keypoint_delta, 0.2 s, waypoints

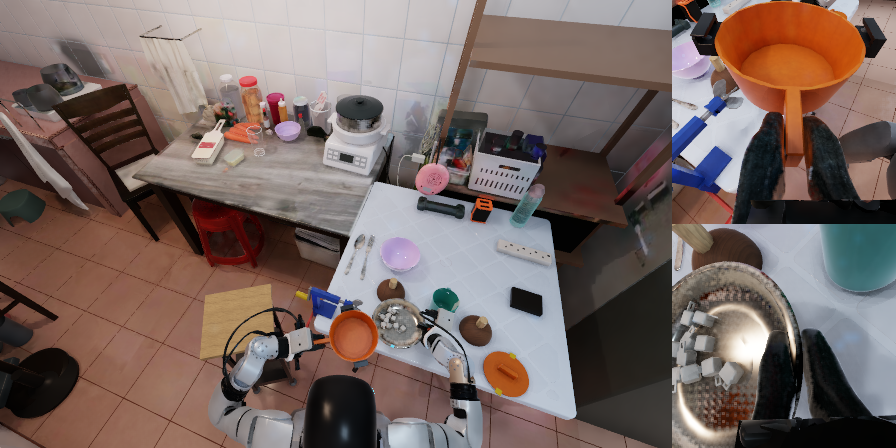R 259 952 383, -8 68 73, 89 38 -26, 8. L -49 819 287, 86 45 25, 18 19 -97, 10. Camera 1034, -1 76 65, 100 2 0

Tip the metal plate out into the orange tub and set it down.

R523456512512494507498487511 L539536469499497506502503487
